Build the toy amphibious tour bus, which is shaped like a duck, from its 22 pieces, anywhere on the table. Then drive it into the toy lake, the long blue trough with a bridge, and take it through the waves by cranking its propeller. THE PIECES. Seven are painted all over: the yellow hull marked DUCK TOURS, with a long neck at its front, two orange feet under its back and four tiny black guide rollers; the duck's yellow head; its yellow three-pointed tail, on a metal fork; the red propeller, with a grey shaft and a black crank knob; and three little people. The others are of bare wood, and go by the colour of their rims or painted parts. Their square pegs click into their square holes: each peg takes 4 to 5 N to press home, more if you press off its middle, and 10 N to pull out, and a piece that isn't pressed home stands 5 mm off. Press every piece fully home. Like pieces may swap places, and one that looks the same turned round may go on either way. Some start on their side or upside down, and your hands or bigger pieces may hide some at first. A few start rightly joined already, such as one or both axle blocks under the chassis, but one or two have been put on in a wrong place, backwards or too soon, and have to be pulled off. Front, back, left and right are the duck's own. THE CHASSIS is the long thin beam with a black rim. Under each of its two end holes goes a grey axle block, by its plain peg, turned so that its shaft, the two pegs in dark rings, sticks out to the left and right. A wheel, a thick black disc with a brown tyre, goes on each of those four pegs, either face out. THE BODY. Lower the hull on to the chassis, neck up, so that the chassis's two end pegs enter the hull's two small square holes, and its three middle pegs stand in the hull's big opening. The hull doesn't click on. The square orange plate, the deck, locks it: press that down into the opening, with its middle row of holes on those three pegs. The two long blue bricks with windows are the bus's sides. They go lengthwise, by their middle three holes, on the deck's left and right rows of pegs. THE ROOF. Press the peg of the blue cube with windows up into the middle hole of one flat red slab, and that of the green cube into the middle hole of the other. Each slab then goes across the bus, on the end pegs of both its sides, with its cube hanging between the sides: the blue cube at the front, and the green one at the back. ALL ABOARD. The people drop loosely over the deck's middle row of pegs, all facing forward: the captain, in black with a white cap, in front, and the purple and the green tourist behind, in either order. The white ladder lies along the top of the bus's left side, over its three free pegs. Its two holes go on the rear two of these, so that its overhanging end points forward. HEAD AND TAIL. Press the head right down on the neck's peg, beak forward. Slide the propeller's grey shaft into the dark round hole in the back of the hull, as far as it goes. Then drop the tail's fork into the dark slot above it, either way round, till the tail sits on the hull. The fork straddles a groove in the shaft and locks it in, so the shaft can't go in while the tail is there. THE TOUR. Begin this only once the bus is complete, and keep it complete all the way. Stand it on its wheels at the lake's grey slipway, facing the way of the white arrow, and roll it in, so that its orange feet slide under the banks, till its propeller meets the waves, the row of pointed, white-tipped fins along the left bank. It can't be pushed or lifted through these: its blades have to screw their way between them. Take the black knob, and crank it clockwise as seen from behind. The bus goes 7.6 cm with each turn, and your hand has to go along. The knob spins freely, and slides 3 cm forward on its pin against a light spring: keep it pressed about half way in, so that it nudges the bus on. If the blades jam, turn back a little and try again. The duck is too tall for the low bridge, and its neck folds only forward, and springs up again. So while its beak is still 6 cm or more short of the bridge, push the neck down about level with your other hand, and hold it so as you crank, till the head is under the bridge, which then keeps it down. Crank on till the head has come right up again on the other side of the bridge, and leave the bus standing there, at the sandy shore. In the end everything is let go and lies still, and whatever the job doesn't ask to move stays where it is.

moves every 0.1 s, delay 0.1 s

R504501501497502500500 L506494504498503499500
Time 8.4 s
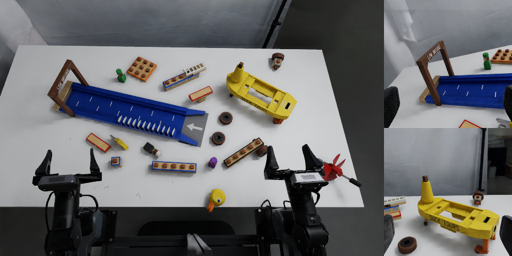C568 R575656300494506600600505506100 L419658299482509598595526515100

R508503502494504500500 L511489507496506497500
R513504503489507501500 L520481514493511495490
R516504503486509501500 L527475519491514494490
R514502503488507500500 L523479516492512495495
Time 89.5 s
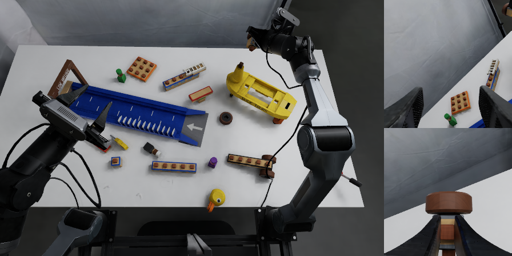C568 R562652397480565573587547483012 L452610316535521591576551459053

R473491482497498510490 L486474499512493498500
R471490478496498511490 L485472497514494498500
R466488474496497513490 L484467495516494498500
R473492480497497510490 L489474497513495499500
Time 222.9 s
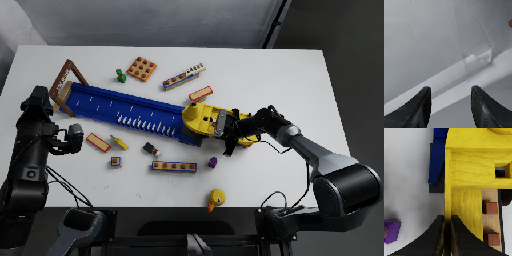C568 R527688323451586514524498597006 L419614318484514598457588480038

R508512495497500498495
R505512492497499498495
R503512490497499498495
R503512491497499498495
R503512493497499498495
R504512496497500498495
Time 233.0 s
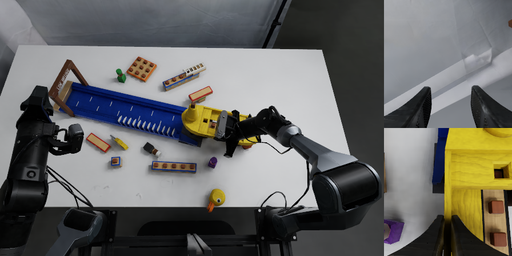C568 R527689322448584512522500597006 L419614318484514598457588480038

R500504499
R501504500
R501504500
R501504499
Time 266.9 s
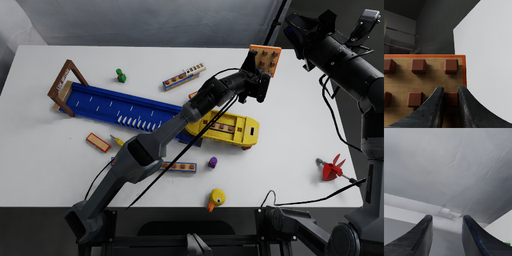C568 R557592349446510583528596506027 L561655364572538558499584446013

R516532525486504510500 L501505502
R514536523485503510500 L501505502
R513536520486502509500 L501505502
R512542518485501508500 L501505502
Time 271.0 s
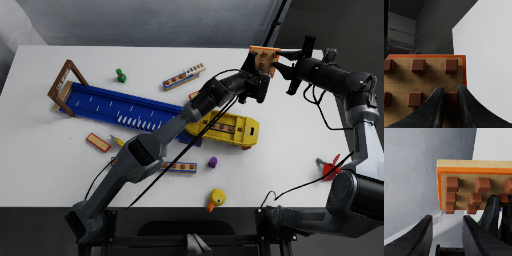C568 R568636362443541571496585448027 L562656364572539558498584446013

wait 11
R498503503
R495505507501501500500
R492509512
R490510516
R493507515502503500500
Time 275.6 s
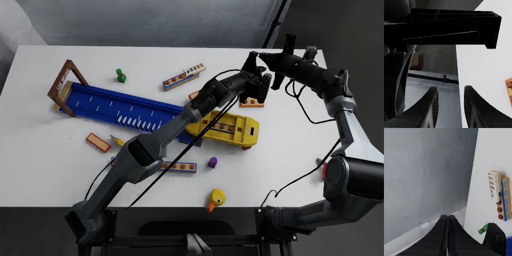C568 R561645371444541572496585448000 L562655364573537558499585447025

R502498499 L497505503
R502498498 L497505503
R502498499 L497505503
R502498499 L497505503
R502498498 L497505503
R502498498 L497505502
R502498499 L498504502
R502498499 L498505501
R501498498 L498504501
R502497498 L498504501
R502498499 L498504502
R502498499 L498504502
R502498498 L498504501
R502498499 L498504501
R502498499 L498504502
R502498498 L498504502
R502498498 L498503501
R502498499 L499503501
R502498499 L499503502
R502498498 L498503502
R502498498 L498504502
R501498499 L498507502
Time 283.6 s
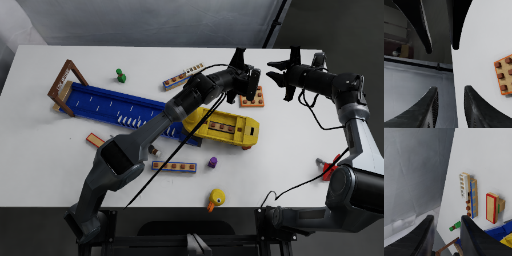C568 R566649361445554564516581444024 L548646358568546557496580441025

R499519506499495489500 L473491487497499504500
R500518506500495489500 L473493486498499504500
R500519507500494487500 L469494483497499505500
R500523507500492485500 L464495478496499505500
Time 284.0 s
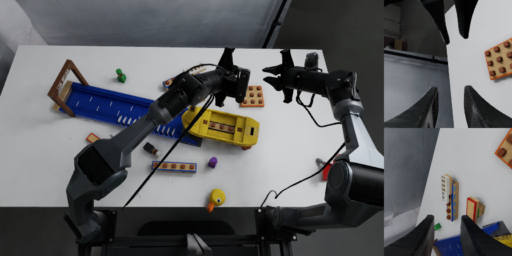C568 R566655361448563558529577443024 L538642352565551556494578437025

R500517507500494489500 L474494484498499504500
R501517507501494489500 L474496483498499504500
R501518508501493488500 L470499480497499504500
R501521508500492485500 L464501476496499505500
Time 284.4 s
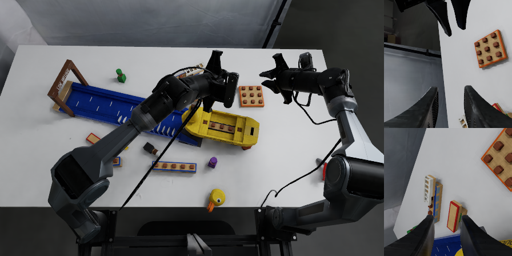C568 R566661361451570553543572445024 L529640346563555555492575434025

R501516507501494489500 L473500484497499504500
R501515507501494489500 L474501483497499503500
R502517508501493488500 L471503479497499504500
R502520508501491486500 L465505474496499505500
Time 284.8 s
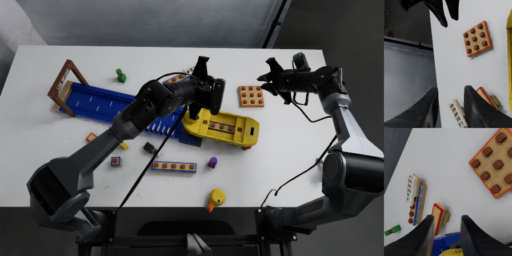C568 R566666361456576548555565447024 L519639339560559554491572431025

R501515508501493489500 L474503481497499503500
R501514508502493489500 L474505481497499503500
R502515509502492488500 L472508479497499503500
R502518509502490486500 L467510474496499504500
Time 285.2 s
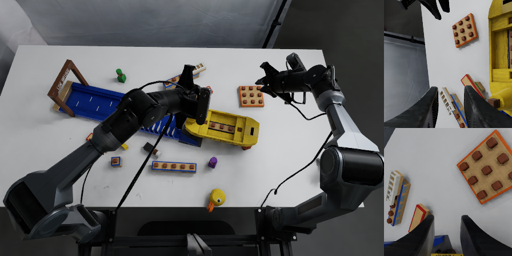C568 R566670361460581544565558451024 L511639333558562553489570429025

R502513509502493489500 L476507481497499503500
R501513509502493489500 L476508480497499503500
R502513509502492488500 L473511478496499503500
R502516510502490487500 L468514473495499504500
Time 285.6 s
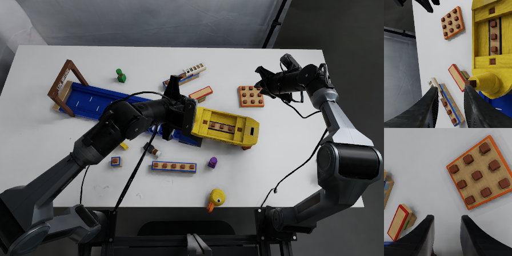C568 R567675362467586540576549457024 L501641325555566551488567427025

R502512509502492490500 L476511480497499503500
R501512510502492489500 L477513480497500503500
R501512510502491488500 L474515478496499504500
R501514511502489487500 L470518474496499504500
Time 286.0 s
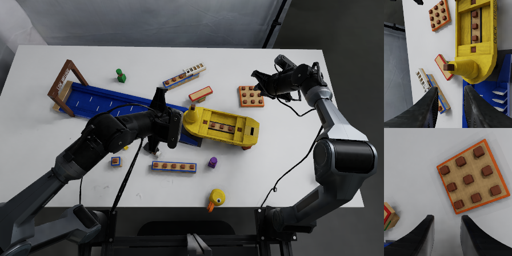C568 R568679362473589536585540464024 L493644317552569550487564424025

R501511510502492490500 L478514480497500503500
R501511510503491490500 L479514481497499503500
R501511511503491489500 L480515481497500503500
R501511512503490488500 L479516481497500503500
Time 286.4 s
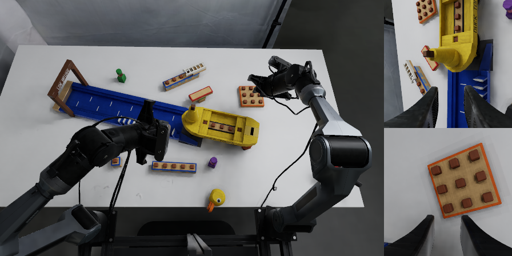C568 R569683363480592533591530472024 L485648310550572548487561422025

R500509511503491490500 L483514485497500503500
R500509512503490490500 L487512487498500503500
R500510512503489489500 L489510489498500502500
R500510512503489489500 L490510490
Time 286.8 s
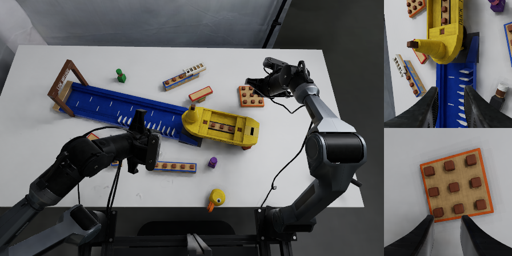C568 R569686364486594532596521480024 L480651305548574546486559420025

R499508511503491491500 L491508493
R499507512503492492500 L495506495
R499507513503491491500 L497505497
R499507513503490490500 L499504498
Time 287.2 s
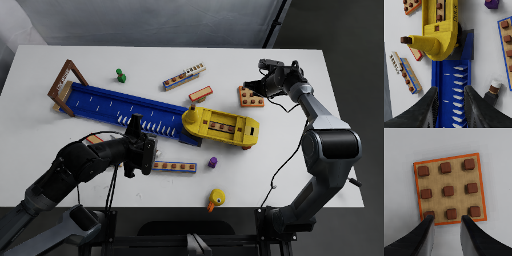C568 R570689366493595531599510490024 L478652303548575546487558420025

R498506511503492492500 L499504498
R498505511503492493500 L499504498
R497505512503493494500 L499503499
R497504511503494496500 L499503499
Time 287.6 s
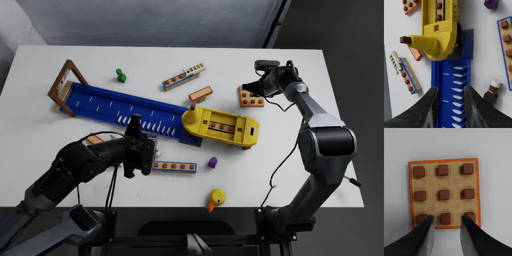C568 R570690367499595531600502497024 L477653303548575546487558420025

R496502509503496497500 L499503498
R496501509503497499500 L499503498
R496500508503497499500 L499503499
R496500508503498499500 L499503499
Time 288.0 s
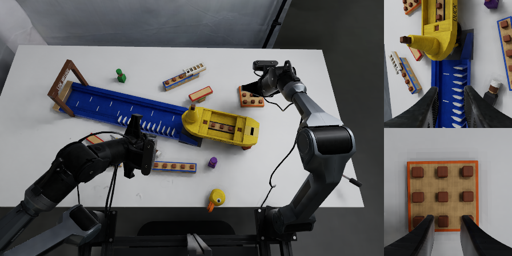C568 R571691367500595531600500500024 L477653303548575546487558420025

R496501508503498500500 L499503498
R496501508503498500500 L500504498
R496500508503498500500 L500504498
R496501508502498500500 L499503499
R496501507 L499503499
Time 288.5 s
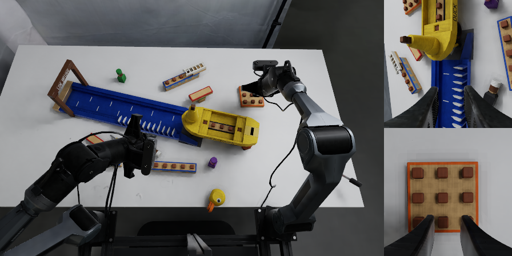C568 R571691368500595531600499500024 L477653303548575546487558420025

R496501507 L499503499
R496501506 L499504499
R496501506 L499503499
R496501506 L499503498
R496501506 L500504498
R497500505 L500503498
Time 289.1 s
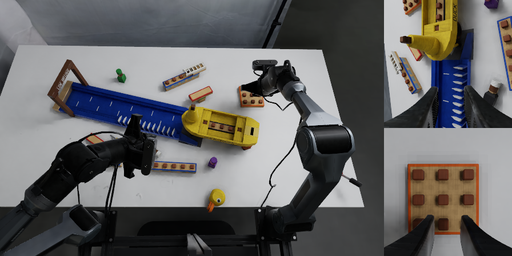C568 R570691368500595532600499501024 L477653303548575546487558420025

R498500503 L499503499
R498500502 L499503499
R498500502 L499504499
R498500502 L499503499
R498500502 L499503499
R499500502 L500503498
R499500502 L500504498
R499500501 L499503499
L499503499
L499504499
L500503498
L499503498
L499503499
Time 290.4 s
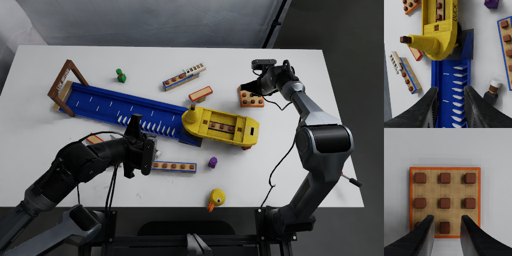C568 R570691369500595532600499502024 L477653303548575546487558420025

L499504499
L499503499
L499503498
R499505501 L500504498
R499510503 L500504498
R499519506 L499503499
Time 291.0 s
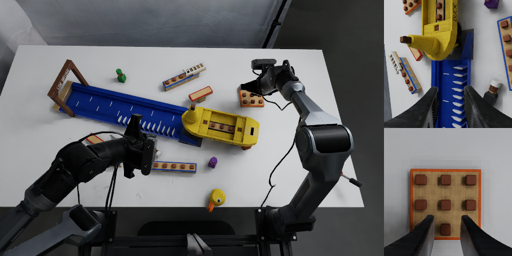C568 R570691370500594533600499502024 L477653303548575546487558420025

R499525508 L499503499
R500525508 L499503499
R500522508 L499504499
R501516507 L499503499
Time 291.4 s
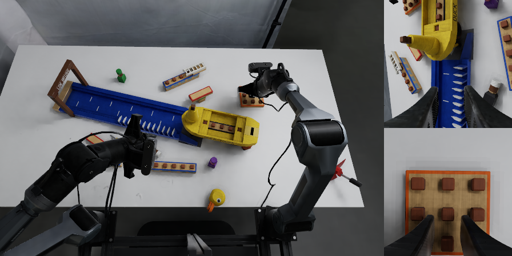C568 R569699372500595532600499503024 L477653303548575546487558420025

R502512507 L499503499
R502507506 L500503498
R503504505 L500503498
R503501504 L499503499
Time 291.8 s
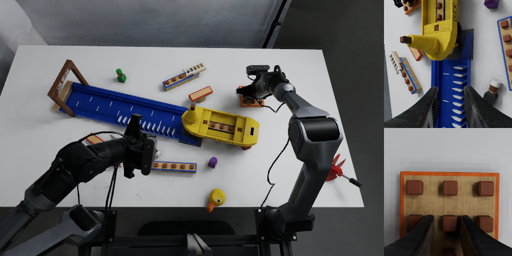C568 R569704373500595532600500503024 L477653303548575546487558420025

R503500504 L499503499
R503499503 L499503499
R503500503 L500503498
R503500503 L499504499
R503500503 L499503499
R503499502501502500475 L499503499
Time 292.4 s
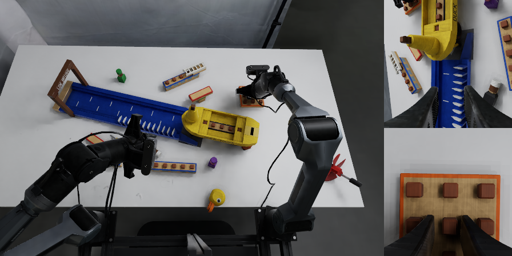C568 R569704373499595532600500503024 L477653303548575546487558420025

R503499502501502500475 L500503498
R503500501501501500488 L500503498
R503500501501501499488 L499503499
R503500501500501499488 L499503499
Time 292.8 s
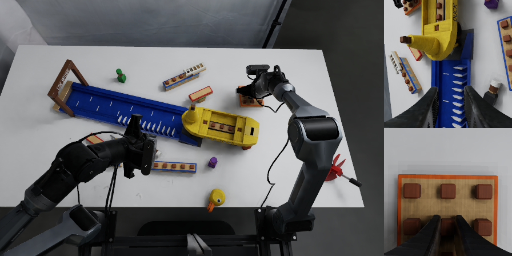C568 R569704374500594533600500503013 L477653303548575546487558420025

R502495501 L499503499
R502490500 L499503499
R501481500 L499503499
R501473499 L500503498
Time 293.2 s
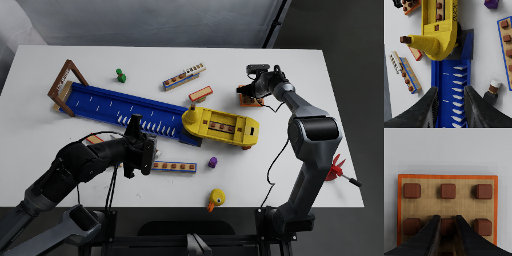C568 R569704374500594533600499502013 L477653303548575546487558420025

R501472499 L500503498
R500475499 L499503499
R500482499 L499503499
R500488499 L499503499
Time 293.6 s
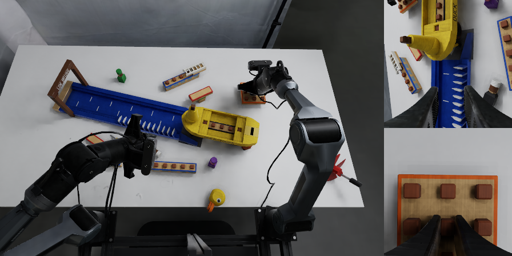C568 R569698374500595532600499502013 L477653303548575546487558420025

R500490499 L500503499
R500491499 L499503499
R500491500 L499503499
R500491500 L499504499
R500491500 L500503498
R500491500 L500503498
R500491499 L499504499
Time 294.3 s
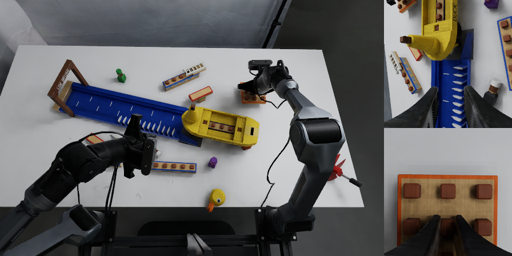C568 R569698374500595532600499502013 L477653303548575546487558420025

R500492500 L499503499
R500494500 L499503499
R500496500 L499503498
R500497499 L499504499
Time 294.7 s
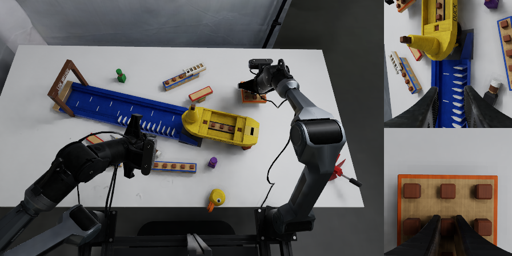C568 R569696374500595532600499502013 L477653303548575546487558420025

R500497500 L499504499
R500497500 L500503498
R499497500 L500503498
R500497500 L499503499
R500497500 L499503499
R500497500 L499503499
R500497500 L499503499
R500497500 L499503499
R500498500 L500503498
L500503498
L499503499
L499503499
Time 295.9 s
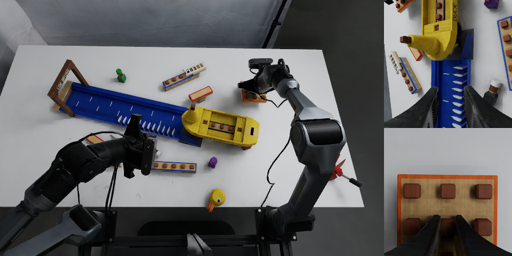C568 R569696374500595533600499502013 L477653303548575546487558420025

R494492499502500501490 L499503499
R487484498503501501490 L500503498
R473476491503503502490 L499503499
R463472484502504502490 L499503499
R462476477501505502490 L499503499
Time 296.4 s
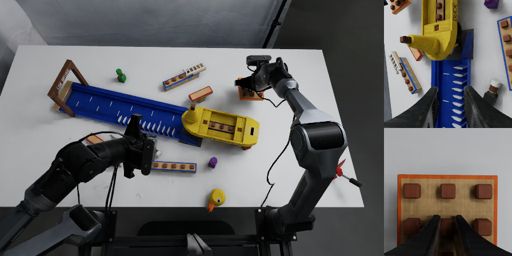C568 R563689373499593536600500500013 L477653303548575546487558420025

R466481474500505502490 L500503498
R470485474499505502490 L500503498
R473488472498505502490 L499503499
R474490469498506501490 L499503499
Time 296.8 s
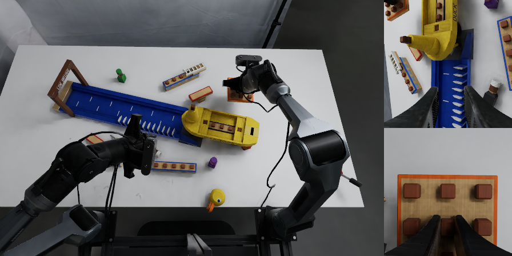C568 R551681365499593538600503496013 L477653303548575546487558420025

R475492468498506501490 L499503499
R477495465498506500490 L499504499
R479497463497506500490 L499503499
R481498462497506499490 L500503498
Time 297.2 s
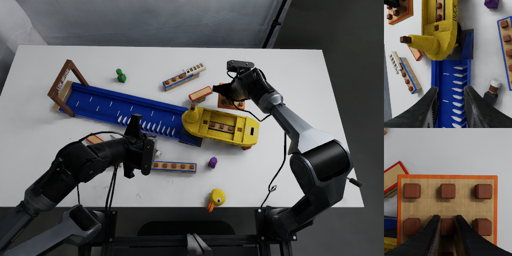C568 R542676355499593537599505490013 L477653303548575546487558420025

R484502460497507499490 L500503498
R489505462497506498490 L499504499
R493507465496506497490 L499503499
R496507474497505497490 L499503499
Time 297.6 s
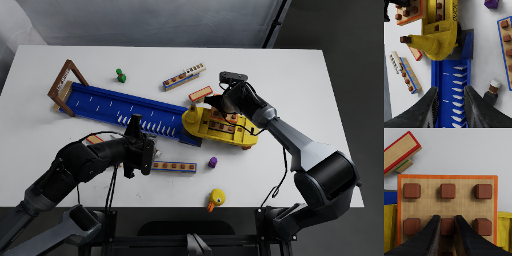C568 R535675342502594535599504483013 L477653303548575546487558420025

R499510480497504497490 L499503499
R502513484498503497490 L499503499
R503514486498502497490 L500504498
R503513489498501498490 L500503498
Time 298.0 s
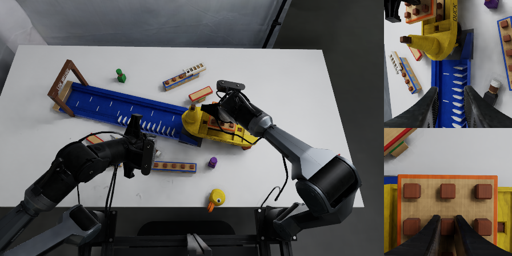C568 R534677336506594533598501479013 L477653303548575546487558420025

R502511492 L499503499
R501510495499501499490 L499503499
R500511498 L499503499
R500512499 L499503499
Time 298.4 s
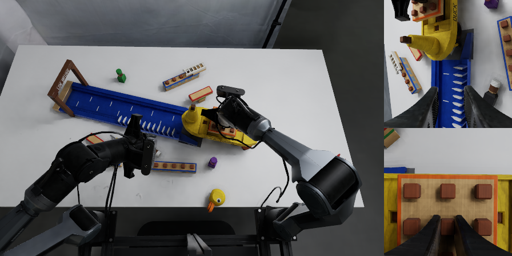C568 R535679333507595531597500478013 L477653303548575546487558420025

R500513499 L499504499
R500511500 L500503498
R501509500 L500503498
R501508500 L499503499
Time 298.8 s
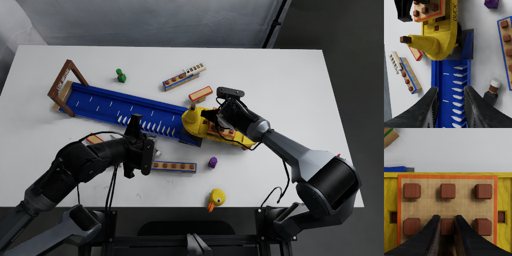C568 R535681332507595532597500477013 L477653303548575546487558420025

R501508500 L499503499
R501508500 L499503499
R501508500 L500503498
R501508500 L500503499
R501508500 L499503499
R501507500 L499504499
R501505500 L499503499
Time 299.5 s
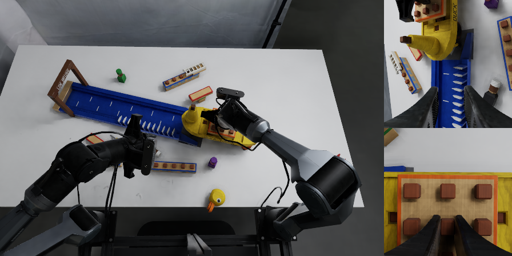C568 R535682332507595532597500478013 L477653303548575546487558420025

R500503500 L499503499
L499503499
L500503498
L500503498
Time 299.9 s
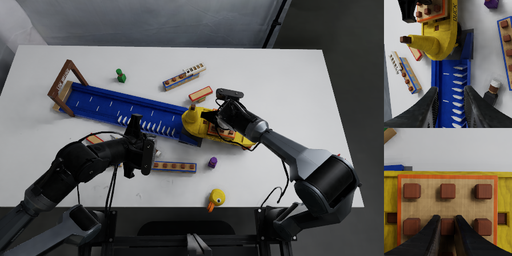C568 R535683332508595531597499478013 L477653303548575546486558420025

L499503499
L499503499
L499503499
L500503499
L499503499
L499503499
L499503499
L500503498
L500503498
L500503499
L499502499
L499502499
L499502499
R499500500 L500502500
R499502500
R500503500
R500503501
R500503501
R500504501
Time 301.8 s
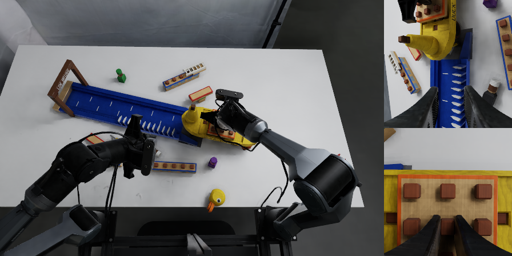C568 R535684332508595531597499478013 L477653303548575546486558420025

R500504501
R500505501
R500507501
R500507501
